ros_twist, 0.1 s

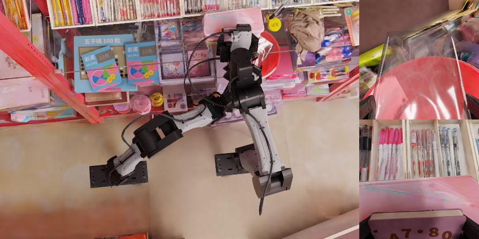R 375 -198 340, 93 -6 -36, -6 -100 1, 75. L 330 -264 163, 82 -55 -17, -58 -79 -22, 81. Camera -99 16 1636, 17 -2 -99, -9 -100 0

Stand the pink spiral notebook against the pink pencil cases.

right_twist: {linear: {x: 0.000, y: 0.000, z: 0.000}, angular: {x: 0.00, y: 0.00, z: 0.00}}
right_gripper: {position: 0.062}
left_twist: {linear: {x: 0.000, y: 0.000, z: 0.000}, angular: {x: 0.00, y: 0.00, z: 0.00}}
left_gripper: {position: 0.066}
